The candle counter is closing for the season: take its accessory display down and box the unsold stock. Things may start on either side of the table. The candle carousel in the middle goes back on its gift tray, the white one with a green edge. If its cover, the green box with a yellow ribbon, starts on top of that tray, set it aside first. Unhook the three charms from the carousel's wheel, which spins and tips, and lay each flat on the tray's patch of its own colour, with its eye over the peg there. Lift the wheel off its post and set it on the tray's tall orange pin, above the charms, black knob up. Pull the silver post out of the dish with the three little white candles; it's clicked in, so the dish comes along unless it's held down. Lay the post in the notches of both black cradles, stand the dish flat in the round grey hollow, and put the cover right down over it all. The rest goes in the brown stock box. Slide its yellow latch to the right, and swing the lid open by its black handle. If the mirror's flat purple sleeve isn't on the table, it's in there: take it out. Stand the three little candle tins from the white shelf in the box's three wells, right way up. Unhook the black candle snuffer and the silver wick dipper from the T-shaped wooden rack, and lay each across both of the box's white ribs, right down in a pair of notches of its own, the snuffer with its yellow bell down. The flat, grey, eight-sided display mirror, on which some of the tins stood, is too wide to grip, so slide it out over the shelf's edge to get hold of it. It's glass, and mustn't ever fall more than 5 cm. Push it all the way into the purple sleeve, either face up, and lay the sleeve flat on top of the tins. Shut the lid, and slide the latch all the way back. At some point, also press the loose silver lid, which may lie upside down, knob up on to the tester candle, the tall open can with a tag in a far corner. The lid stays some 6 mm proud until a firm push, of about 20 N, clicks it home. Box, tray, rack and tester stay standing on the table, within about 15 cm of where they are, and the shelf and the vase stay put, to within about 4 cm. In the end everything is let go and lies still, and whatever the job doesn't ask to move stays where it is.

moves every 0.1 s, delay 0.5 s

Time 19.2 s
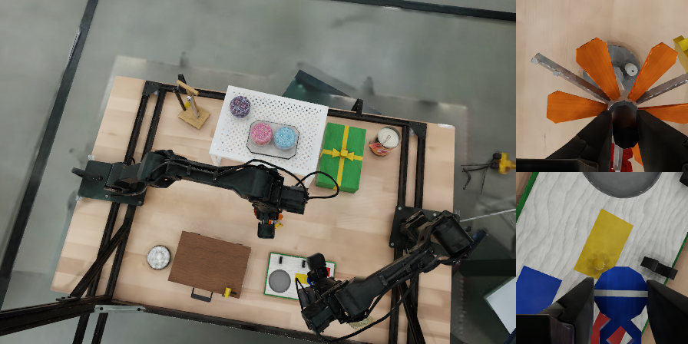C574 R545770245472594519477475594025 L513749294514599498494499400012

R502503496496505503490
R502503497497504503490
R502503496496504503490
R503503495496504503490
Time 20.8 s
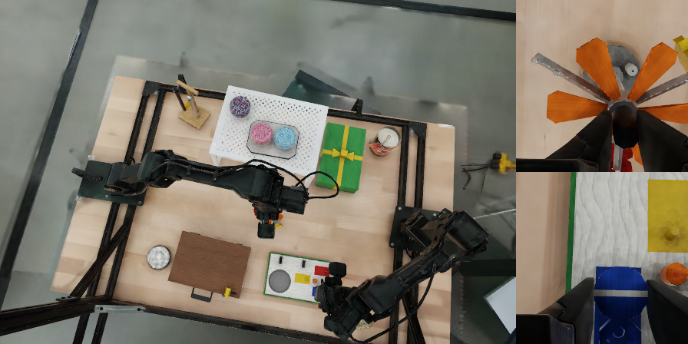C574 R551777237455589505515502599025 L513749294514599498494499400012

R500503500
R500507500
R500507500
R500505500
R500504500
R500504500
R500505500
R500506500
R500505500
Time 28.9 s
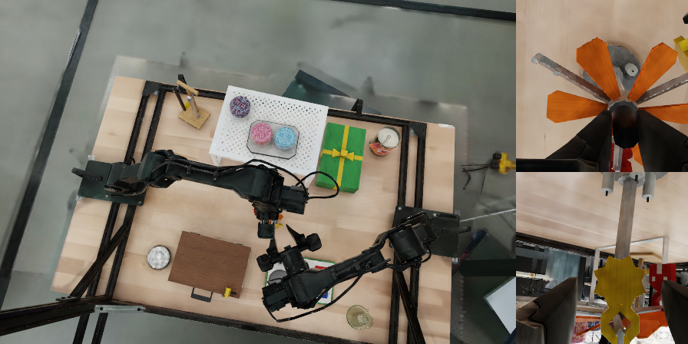C574 R520757284471548583408510462042 L513749294514599498494499400012

R500501500501500500491
R500501500501500500491
R500498500
R500497499
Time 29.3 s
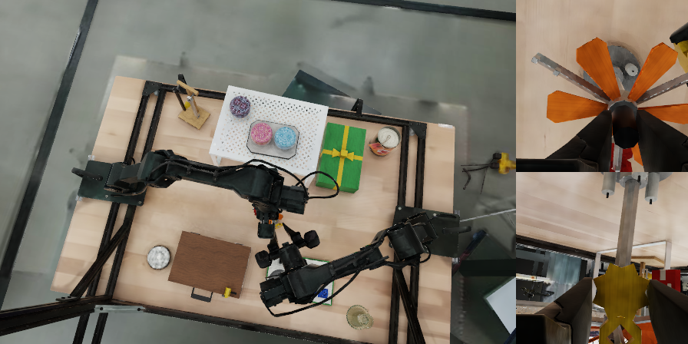C574 R520758284471549583408509463027 L513749294514599498494499400012

R499496500
R499495500
R499497500
hold
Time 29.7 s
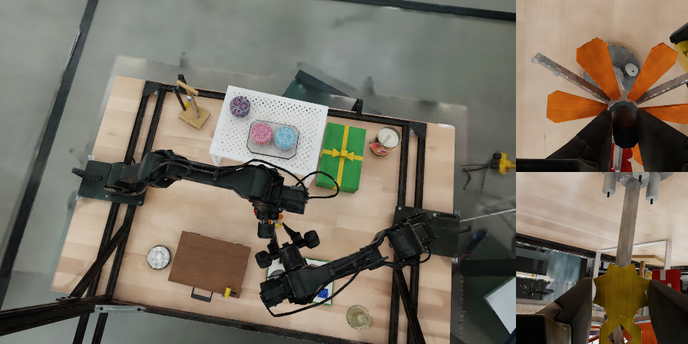C574 R520758284471548583408509462027 L513749294514599498494499400012

R502499495
R503499493
R503499492
R502499495
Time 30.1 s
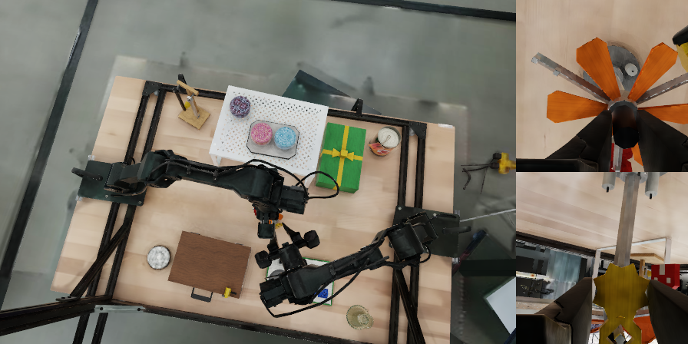C574 R520756284471548583408509462027 L513749294514599498494499400012

R501499497
R501500496
R502500495
R502500494
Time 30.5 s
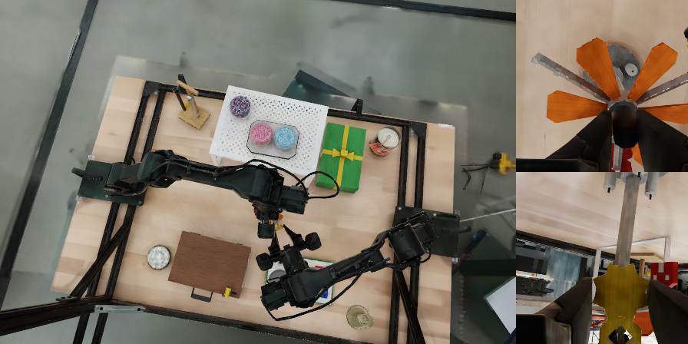C574 R521756282471548583408510462027 L513749294514599498494499400012

R502500495
R501500497
hold
hold
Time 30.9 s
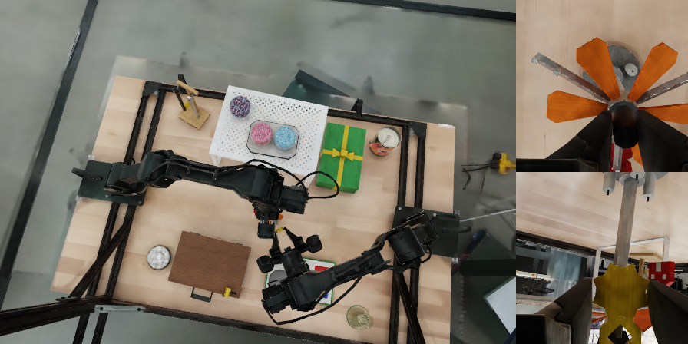C574 R521756281471548583408509462027 L513749294514599498494499400012

hold
hold
R502502496495505504490 L500499500498485500490
R504503492490511508490 L500500501496470501490
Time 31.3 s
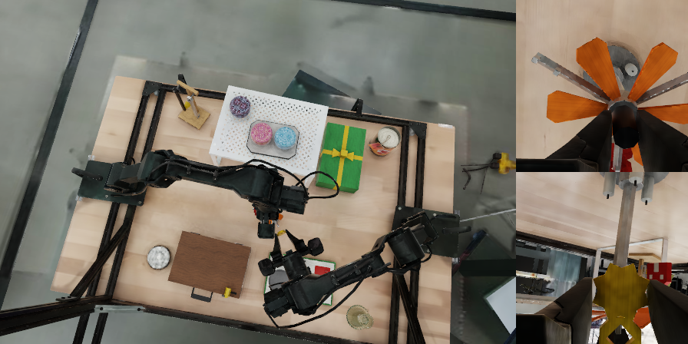C574 R522755279471548583408509462027 L513749294514599498494499400012

R505503491487514510490 L500500500494463502490
R505503490488514510490 L500499500494463501490
R505504491489514509490 L500500500494463501490
R505505490488514510490 L500500500494463501490
R505504491488514509490 L500501500493463502490
R504504491488515510490 L500500500494463502490
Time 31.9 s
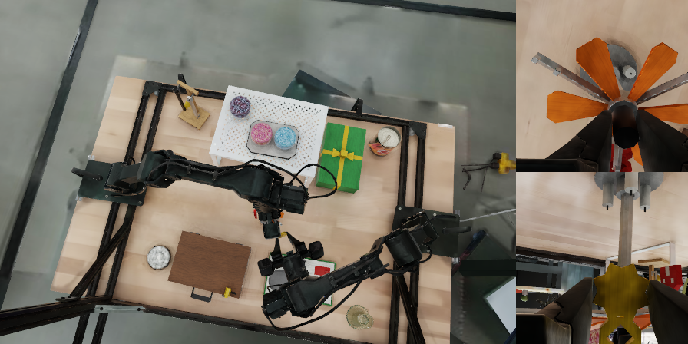C574 R523756277477554581403497474027 L513749294514599498527494404012

R504504491488515510490 L500500500494463501490
R505504491488514510490 L500500500494463501490
R505505491488514510490 L500501500494463501490
R504505490488514510490 L500500500494463501490
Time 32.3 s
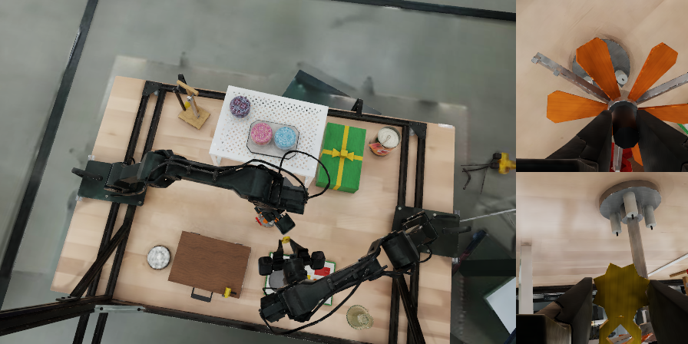C574 R525758273484563576402484492027 L514749294513599498566490426012

R504506490489514510490 L500500500494463502490
R504505491489514510490 L500501500494463502490
R505506491488514509490 L500499500494463501490
R504506490488514509490 L500500501494463501490
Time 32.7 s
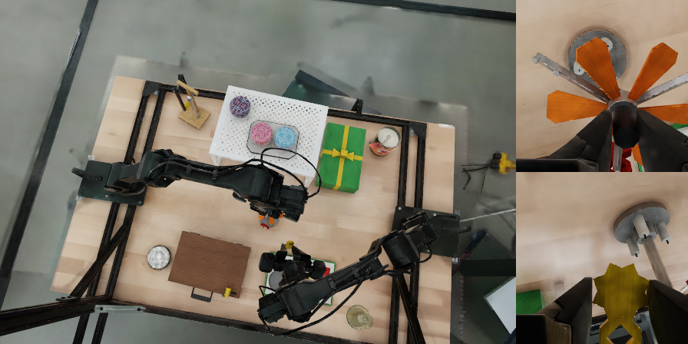C574 R527760270490573567405472516027 L514749293513599498594487470012

R504506490488515510490 L500500501496478501490
R504506490488514510490 L500500500498493500490
R504507490488514510490
R504507490488514510490
